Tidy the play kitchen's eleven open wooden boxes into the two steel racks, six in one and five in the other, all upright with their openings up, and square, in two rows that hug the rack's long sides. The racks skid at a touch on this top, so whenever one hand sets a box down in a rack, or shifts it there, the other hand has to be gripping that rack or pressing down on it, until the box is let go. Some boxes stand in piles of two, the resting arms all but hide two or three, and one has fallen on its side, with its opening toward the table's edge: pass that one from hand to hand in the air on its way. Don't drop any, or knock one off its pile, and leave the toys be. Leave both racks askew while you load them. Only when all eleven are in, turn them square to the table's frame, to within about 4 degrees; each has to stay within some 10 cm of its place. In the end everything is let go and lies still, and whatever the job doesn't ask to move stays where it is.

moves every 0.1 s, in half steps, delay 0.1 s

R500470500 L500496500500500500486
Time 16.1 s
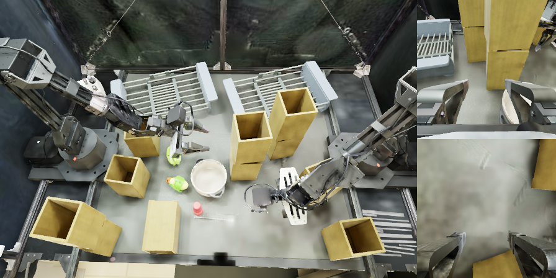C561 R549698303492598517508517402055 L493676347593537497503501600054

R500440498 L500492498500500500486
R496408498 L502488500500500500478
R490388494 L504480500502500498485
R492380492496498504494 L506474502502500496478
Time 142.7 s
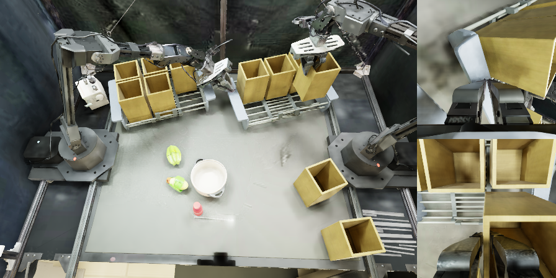C561 R575662396499600501402499478006 L517686405572569493431572510000

R500506504 L482538495498502508506
R502502504 L482538495498502508506
R500500504 L480540495498502510505
L480540495498502510505
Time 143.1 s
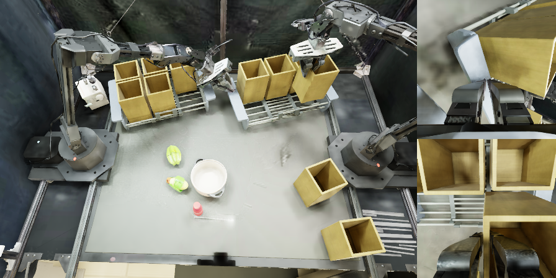C561 R575663396499600501402499478006 L517686405572569493432572511000

L482538495498502508505
L482538495498502508505
L482538495498502510505
L480538495498502510506
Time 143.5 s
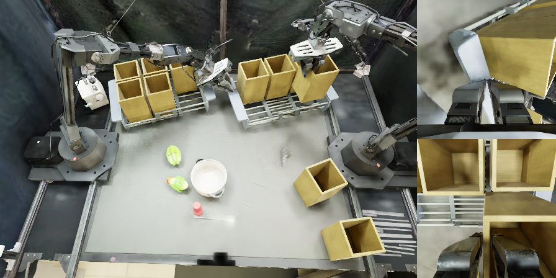C561 R575663397499600501402499478006 L517686405572569493432572510000

L482538495498502510506
R504500510500498498495 L482540495498502510505
R511504516 L482538495498502508505
R509514514 L482538495498502508505
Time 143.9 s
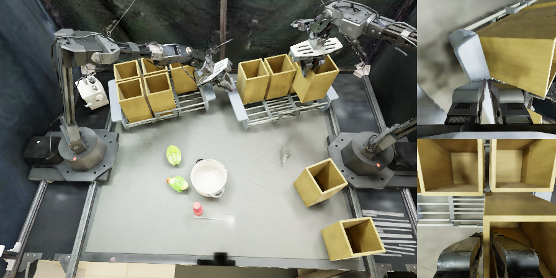C561 R576664397500600500403500477006 L517686405572569493431572510000

R502522508 L482540495498502508506
R498534502 L482538495498502508505
R500538498 L482538495498502510505
R504540496 L480540495498502510505
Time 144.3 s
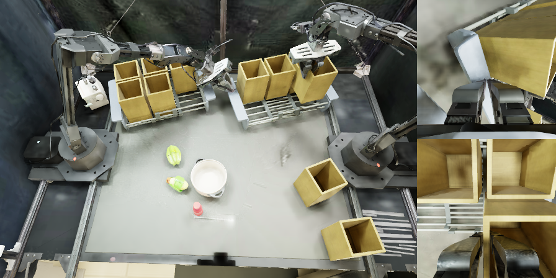C561 R577668399500600501403500477006 L517686405572569493431572510000

R508540494 L482538495498502510506
R510540494 L482538495498502508505
R510540492 L482540495498504508505
R506534494 L482538495498502508506
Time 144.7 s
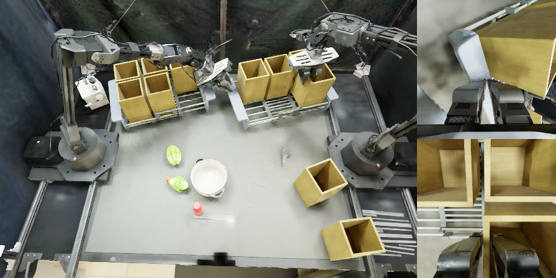C561 R578676398500600501403500477006 L517686405572569492432572511000

R502530496 L482538495498502510506
R500520496 L482540495498502510505
R500508498 L482540493498502510505
R500504498 L480540495500502510505
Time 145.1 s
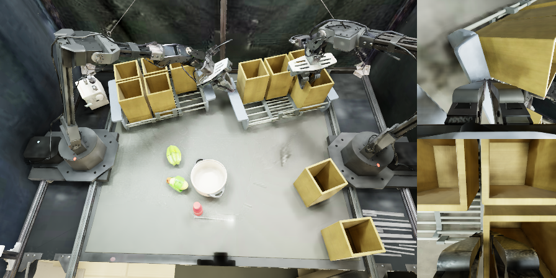C561 R578679398500600501403500477006 L517686405572569492431572510000

L482538493498502508505
L482538495498502508506
L482536495498502508506
L482538493498502510505
L482538495498502510505
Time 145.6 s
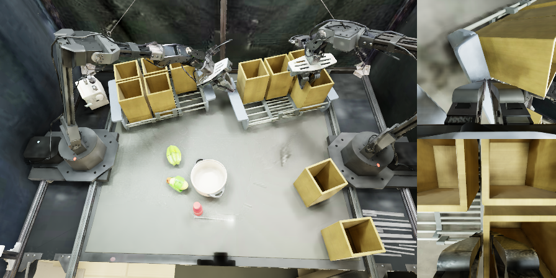C561 R578679398500600501403500477006 L517686405572569492432572510000

L482538495498502508505
L482538495500502508505
L482538495500504508505
L482538495498502510506
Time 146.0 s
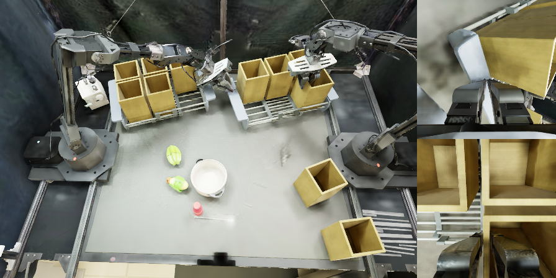C561 R578679398500600501403500477006 L517686405572569492432572511000

R500500498500500500519 L482538495498502510506
R502500498498500500519 L482538495498502510505
R502500498498500500514 L482540495498502508505
L482540495498502508506
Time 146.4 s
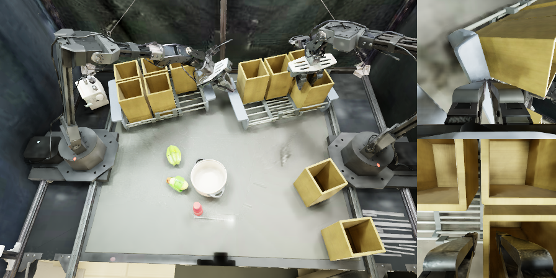C561 R578679397500600500403500477024 L517686405572569493431572510000

L480540495498502510506
L482540493498502510505
L480540495498502510505
R498470502502500500507 L482538493498504510505
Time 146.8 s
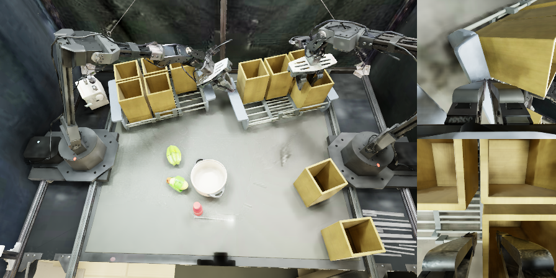C561 R578679397500600500403500477024 L517686405572569493432572510000

R500442500500500500507 L480540495498502510505
R496408494502500502513 L482540495498502508505
R493388488504498502509 L482538497500502508506
R488390455504498504510 L480540495498502510506
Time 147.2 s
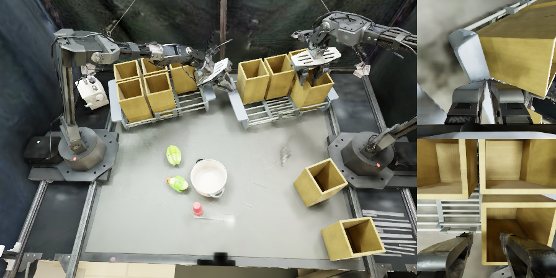C561 R579666395501600499403501477040 L517686405572569492432572511000

R482402423504496502506 L482540493498502510505
R477430389504494502500 L482538495498502510505
R474452371504492504500 L482538495498502508505
R477476359502492502500 L482540495498502510505
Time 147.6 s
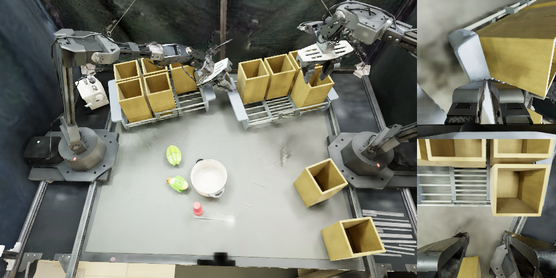C561 R576655379500600500403500476044 L517686405572569493431572511000

R481490355500492500500 L480540495498502510506
R483502355500490500500 L480540495498502510506
R483508355500490500500 L482540495498502510505
R485516357500490498500 L482540495498502510505
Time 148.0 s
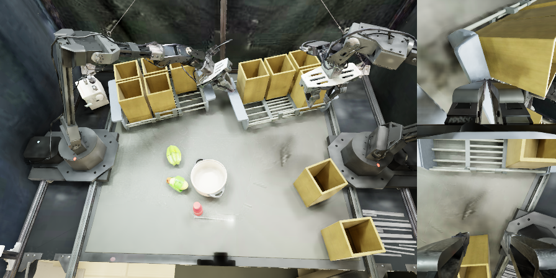C561 R572654354499600500404499473044 L517686405572569493431572510000

R485522359500490498500 L482538495498502508505
R485528359502490500500 L482538495498502508506
R483534359500492500500 L482540495498502508506
R486540363502490500500 L482540495498502510505
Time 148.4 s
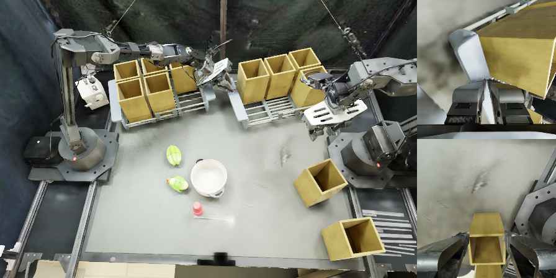C561 R569657328498600500405498469044 L517686405572569493432572511001

R486546367502492498500 L480540495498502510505
R490556406502492498500 L480540493498502510505
R493564446 L482540495498502510505
R497544480 L482540495498502510505
